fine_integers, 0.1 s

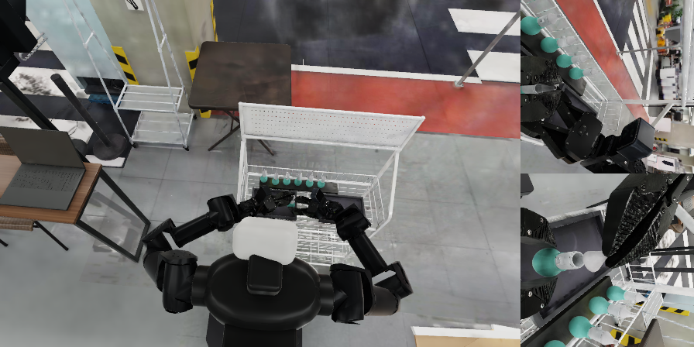R 449 -122 103, 35 74 -58, 91 -42 0, 37. L 442 -110 205, 49 -80 -36, -86 -52 -1, 6. Camera -101 12 1335, 50 2 -87, 7 -100 2
44918,-12217,10318,-20495,-13034,-10541,3734,44198,-11044,20537,19245,-10956,13322,578

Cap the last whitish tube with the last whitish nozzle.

44922,-12208,10340,-20488,-13037,-10551,0,43819,-10566,19787,19165,-10832,13105,0
